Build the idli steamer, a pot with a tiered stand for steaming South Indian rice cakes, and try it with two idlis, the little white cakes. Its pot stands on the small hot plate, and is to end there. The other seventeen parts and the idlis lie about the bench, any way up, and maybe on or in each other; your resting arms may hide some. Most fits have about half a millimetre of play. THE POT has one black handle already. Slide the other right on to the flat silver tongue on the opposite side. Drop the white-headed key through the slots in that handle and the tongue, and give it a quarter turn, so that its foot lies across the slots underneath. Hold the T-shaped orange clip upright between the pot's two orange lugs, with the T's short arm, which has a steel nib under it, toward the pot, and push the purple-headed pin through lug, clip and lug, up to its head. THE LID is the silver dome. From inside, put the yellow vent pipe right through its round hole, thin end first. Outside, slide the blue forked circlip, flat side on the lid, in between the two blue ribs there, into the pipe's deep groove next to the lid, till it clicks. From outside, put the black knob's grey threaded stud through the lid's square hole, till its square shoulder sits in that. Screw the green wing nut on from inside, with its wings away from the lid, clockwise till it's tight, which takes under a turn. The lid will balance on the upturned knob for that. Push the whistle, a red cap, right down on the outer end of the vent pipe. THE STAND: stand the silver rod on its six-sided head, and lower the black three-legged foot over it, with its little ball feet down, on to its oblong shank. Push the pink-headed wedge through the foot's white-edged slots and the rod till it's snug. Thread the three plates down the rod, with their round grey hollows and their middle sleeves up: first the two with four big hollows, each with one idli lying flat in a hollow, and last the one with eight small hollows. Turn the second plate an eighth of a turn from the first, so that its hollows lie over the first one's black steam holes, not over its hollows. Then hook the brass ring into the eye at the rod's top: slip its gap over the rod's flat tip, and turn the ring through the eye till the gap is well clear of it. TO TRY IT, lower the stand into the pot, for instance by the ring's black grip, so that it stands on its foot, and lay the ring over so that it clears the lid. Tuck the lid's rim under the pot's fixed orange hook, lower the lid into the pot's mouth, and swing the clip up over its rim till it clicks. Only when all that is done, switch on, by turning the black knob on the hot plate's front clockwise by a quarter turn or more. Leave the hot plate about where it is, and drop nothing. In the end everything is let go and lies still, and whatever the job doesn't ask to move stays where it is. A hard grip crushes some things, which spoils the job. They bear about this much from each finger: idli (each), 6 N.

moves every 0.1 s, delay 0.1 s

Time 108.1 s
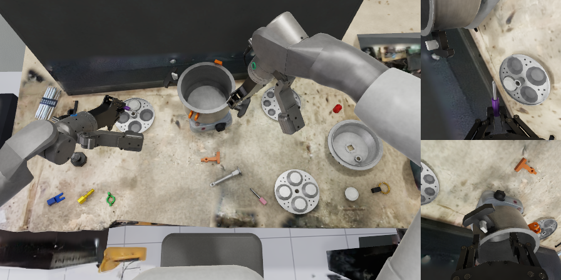C570 R517668338478597508417485446045e574582271 L441682342529571564470571436009e375617236

R500495495496517500500
R500497494496517499500
R500499492496518499500e492491494
R500500492496518499500e497495496
R497500490495517501500
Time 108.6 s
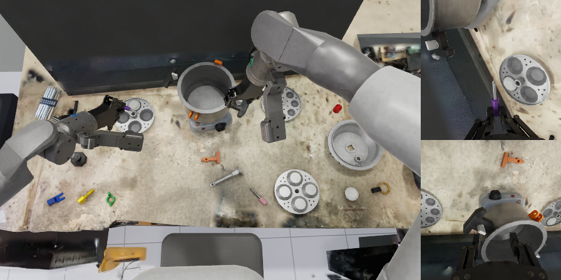C570 R516666334478597507405480478045e568575267 L441682342529571564470571436009e375617236

R498500490495517500500
R499501490495517499500e499496497
R498503490495518499500e505500499
R495504488495518501500
R495505487495517501500
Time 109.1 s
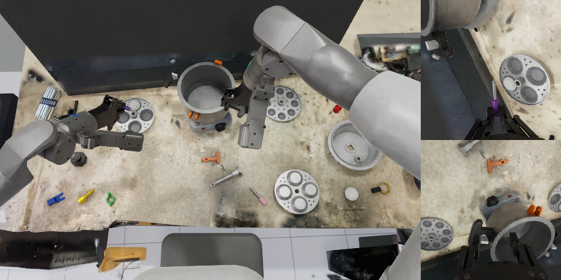C570 R514667330479598505403478512045e568573265 L441682342529571564470571436009e375617236

R497505489495517500500
R497507489495517500500e514507504
R497508489495517500500e520511506
R493509486494517503500
R494510487494517502500
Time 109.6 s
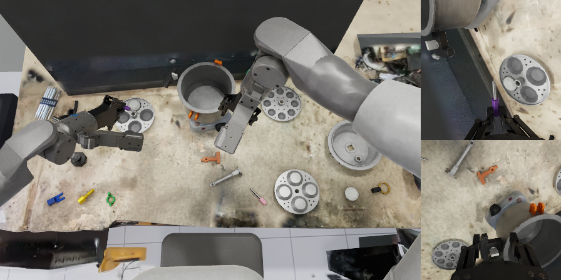C570 R512669325479598504413479545045e572575265 L441682342529571564470571436009e375617236

R497512488494518501500e512510505
R497513489494518500500e515513507
R494515487494517502500
R494515487494517502500
R496517489494517501500e512515507
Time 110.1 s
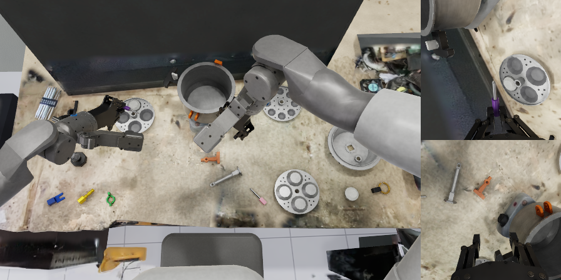C570 R510675320477597502434483573045e576579268 L441682342529571564470571436009e375617236

R498519490495518501500e515519509
R495521489494518502500
R495522489494517502500
R496524491494517501500
R497525490494517501500e510523510
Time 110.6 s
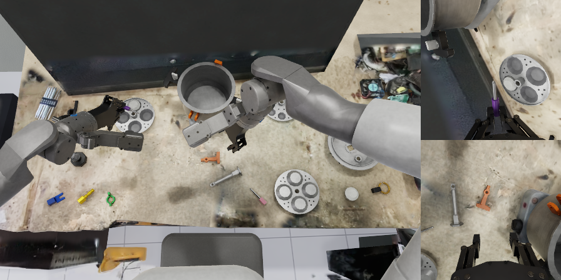C570 R508685317476597501463489592045e580585271 L441682342529571564470571436009e375617236

R497527491495517501500e512526511
R497526492495515502500
R498518493496510501500
R498514495496508500500
R498513496497507501500
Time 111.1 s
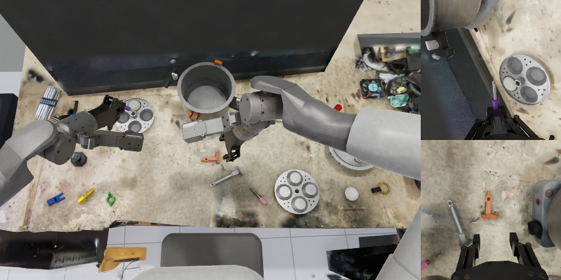C570 R508695314475597500486496599045e583594275 L441682342529571564470571436009e375617236

R498513498498506501500e505515505
R499510498498506500500e505514504
R499509498498505500500
R499506498499503501500
R499506499499503501500
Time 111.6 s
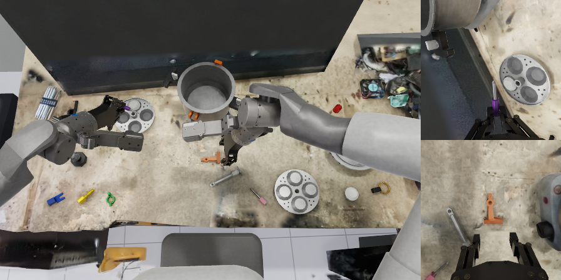C570 R507700314474597500495498600045e584599276 L441682342529571564470571436009e375617236

R499507498499504500500
R499507498499504500500
R499505498
R499503498
R499501498
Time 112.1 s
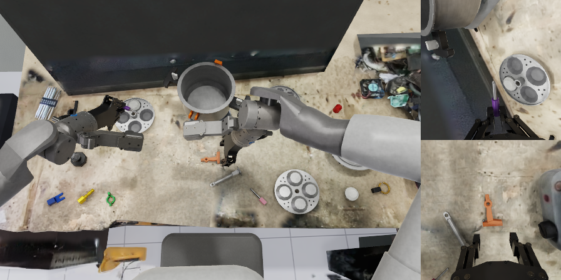C570 R507703314474597501500499600045e585601277 L441682342529571564470571436009e375617236

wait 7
R499503500
R499506500
R497510500
R496511500
R497510501
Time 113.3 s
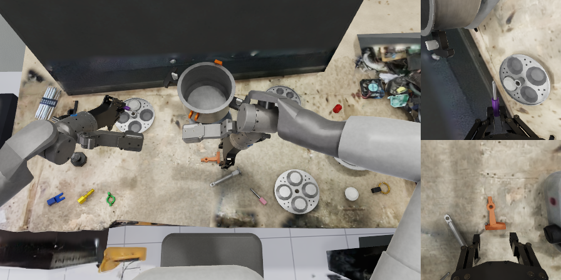C570 R506706313474597500500500600045e584602278 L441682342529571564470571436009e375617236

R498508503
R498507503
R499507503
R499507503
R500505503
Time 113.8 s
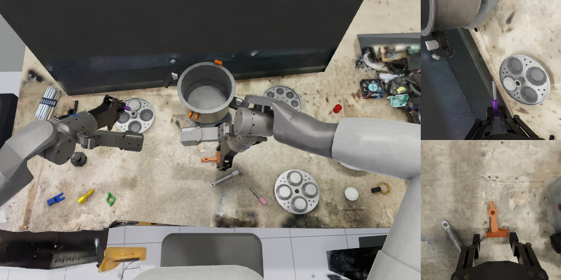C570 R505710313474597500500500600045e583605279 L441682342529571564470571436009e375617236

R500504503
R499505503
R500504503
R501501503
R501500504
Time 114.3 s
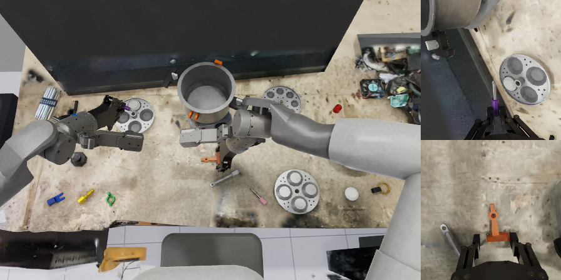C570 R505711312474597500500500600045e582606280 L441682342529571564470571436009e375617236

R501500504
R501500503
R501500503
R500500502
hold
hold
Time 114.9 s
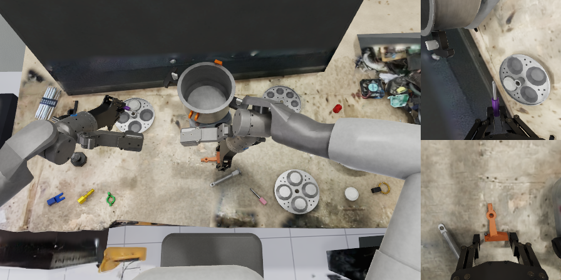C570 R505711313474597500500500600045e582606280 L441682342529571564470571436009e375617236

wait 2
R500500500499500500460
R500500500499500500460
R500500501500500500467
R500500500500500500467
R500500500500500500467
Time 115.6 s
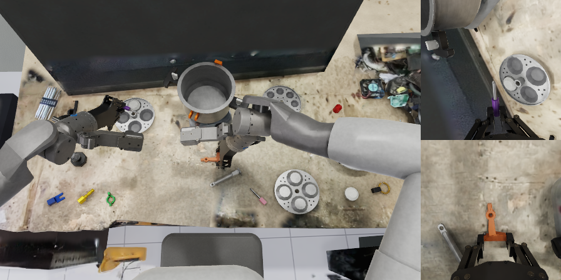C570 R505711313474597500500500600034e582605279 L441682342529571564470571436009e375617236

R500496500
R500491500
R500481500
R500474499
R499478498
R499485498
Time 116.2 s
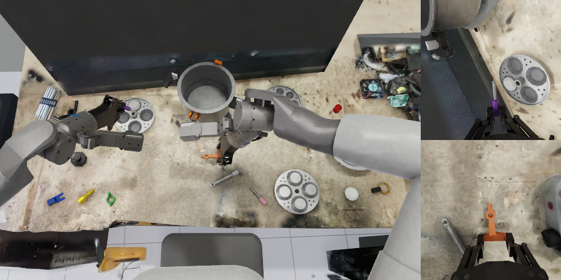C570 R505703314474597501500500600034e583602278 L441682342529571564470571436009e375617236

R499492497
R499496498
R499499497
R499499497
R499499497
R499499497
R500500498
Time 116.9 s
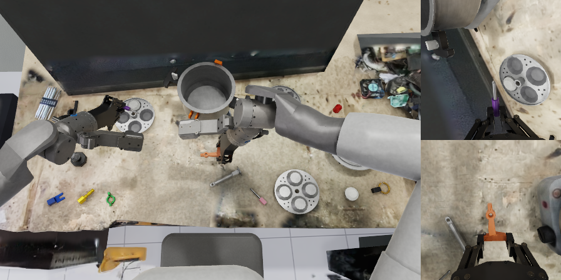C570 R505701314474597500500500600034e583600277 L441682342529571564470571436009e375617236

hold
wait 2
R500496500502498500490
R500492500504496499490
R499483502508492498490
R498477503512489497490
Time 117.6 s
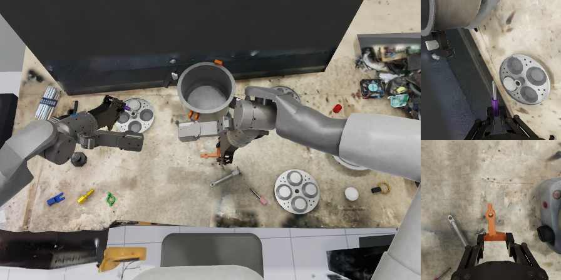C570 R505698314476597504494495600034e583597276 L441682342529571564470571436009e375617236

R497474503513487497490
R497474503514486497490
R497476504514486497490
R497477504514486497490
R497479504514486497490
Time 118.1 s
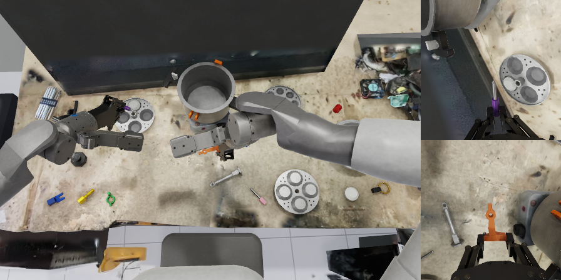C570 R503686315478595521469472591034e583588271 L441682342529571564470571436009e375617236

R497480504514486497490
R496483504514487496490
R496484504514487496490
R495486503514486497490
R495486504514486497490
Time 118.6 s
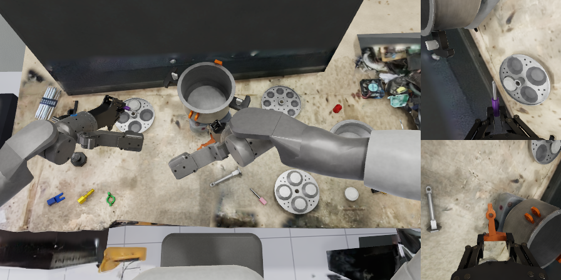C570 R501677317475589539447454571034e583581266 L441682342529571564470571436009e375617236

R495488504514486496490
R494489504514486496490
R494491503513486496490
R494492503513486496490
R494493504514486497490
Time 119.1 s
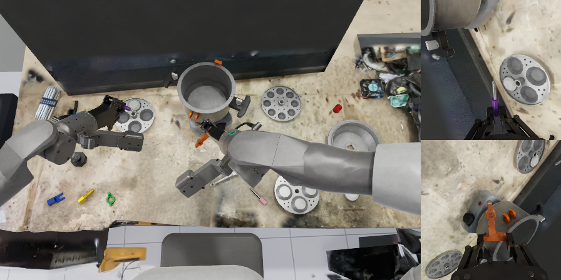C570 R498671320469579553429443542034e583576262 L441682342529571564470571436009e375617236

R494494503514486497490e503501499
R495496503513487496490e504503501
R494497503512487497490
R494499503512487497490
R495499503513487496490
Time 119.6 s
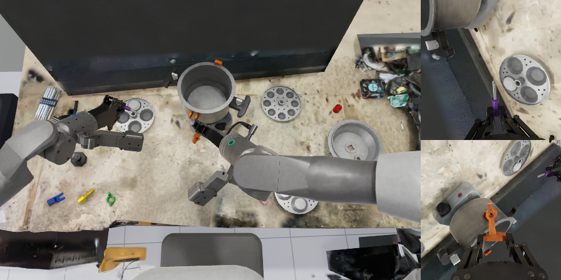C570 R494667322458566562420441508034e584576262 L441682342529571564470571436009e375617236

R494500503513486496490
R494501503513486496490e505509506
R495503503513487496490e508513508
R496504502512487497490
R495505502512487497490
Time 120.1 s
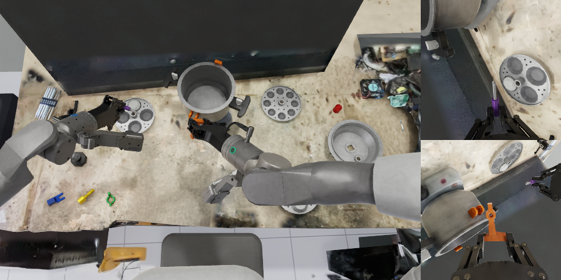C570 R490666324445552565419449473034e584578263 L441682342529571564470571436009e375617236

R496505503513487496490
R496506502513487496490e507515509
R497506505513487496490e512519510
R498506507512488498490
R497506506513488497490
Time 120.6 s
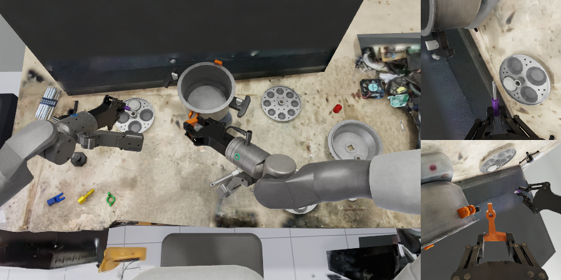C570 R487668324432540561427464442034e586583266 L441682342529571564470571436009e375617236

R498507506513488496490
R497507505513487496490e514522508
R500507507513488497490e517525507
R500507507513488497490
R499508506513487497490
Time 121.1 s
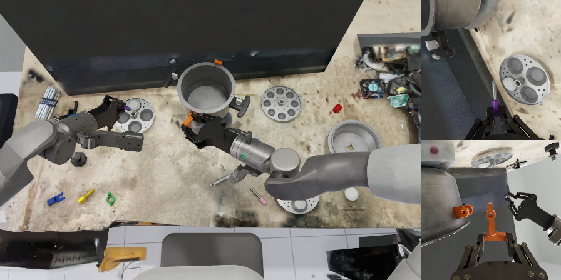C570 R484670325420531551443486419034e589591270 L441682342529571564470571436009e375617236

R500508506513488497490e509519505
R502506506507494498490e512518502
R503504507505496499490
R502502507507494499490
R503503507505496498490
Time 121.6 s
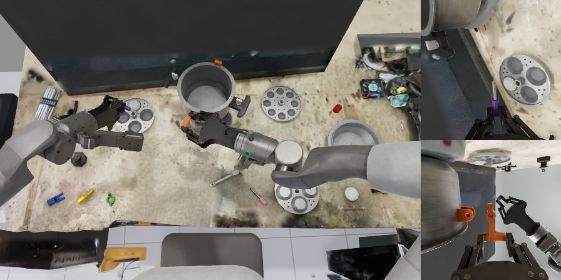C570 R484672327413526543456501410034e593598271 L441682342529571564470571436009e375617236

R503504505e514517498
R502502505e519521496
R503499507
R501500504
R501501502
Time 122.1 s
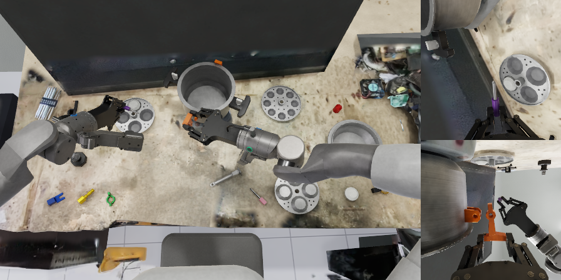C570 R485673328413527542457502410034e596602270 L441682342529571564470571436009e375617236

R501501503
R501501503
R501501502
R501501501
hold
L506500500
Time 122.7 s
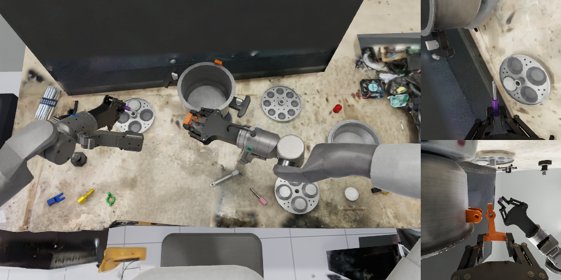C570 R485673328413527542457503410034e596602271 L441682342529571564470571436009e375617237

L512500500
L512499500
L512500500
L514500500
L517500499
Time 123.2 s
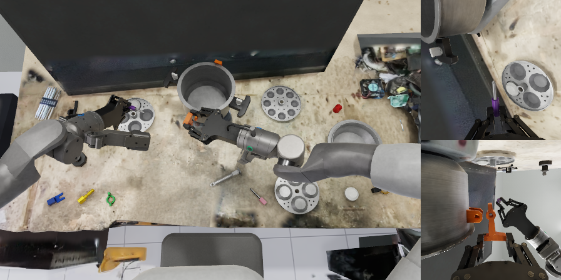C570 R485673328413527542457503410034e596602271 L446682342529571564471571436009e376616240

L517500499
L516500500
L516500500
L514500500
L514500499
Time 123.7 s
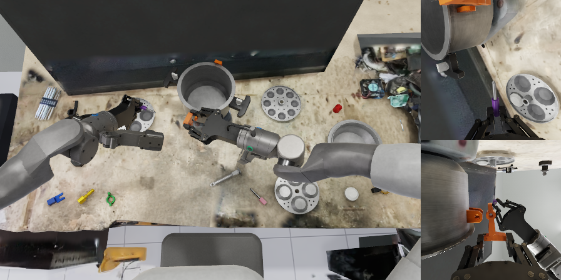C570 R485673328413527542457503410034e596602271 L454682342529571564471571436009e379614245

L515500499
L516500499
L516500499
L515500500
L514500500
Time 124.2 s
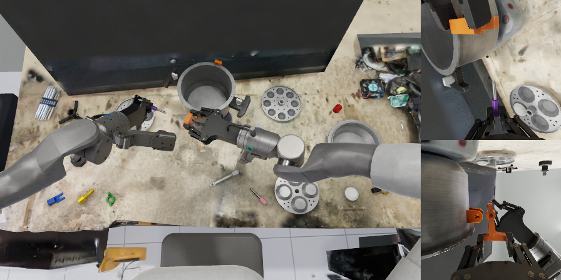C570 R485673328413527542457503410034e596602271 L461682342529571564471571436009e382613250

L513500500
L511500500
L509500500
L508500499
L508500499
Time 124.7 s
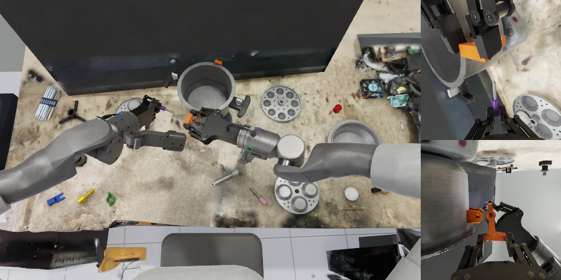C570 R485673328413527542457503410034e596602271 L465682342529571564470571436009e384612254

L509500499
L508500499
L507500500
L506500500
L505500500
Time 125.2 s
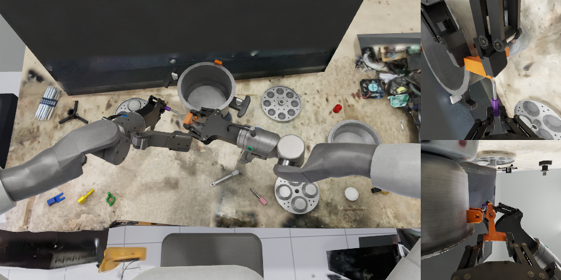C570 R485673328413527542457503410034e596602271 L469682342529571564470571436009e386612256

L505500500
L505500500
L505499500
L505499500
L505500500
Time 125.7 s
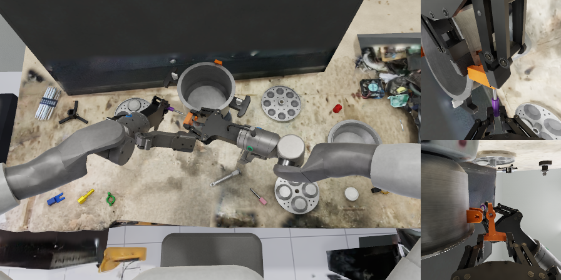C570 R485673328413527542457503410034e596602271 L471682342529571564470571436009e387612258

L505500500
L503500500
L503500500
L504500500
L505500499
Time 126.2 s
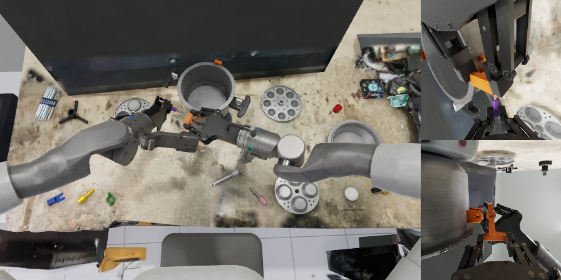C570 R485673328413527542457503410034e596602271 L473682341529571564470571436009e388612259

L503500500
hold
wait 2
R500500500500501500490
R500500500500503500490
R499500499500506500490e509512497
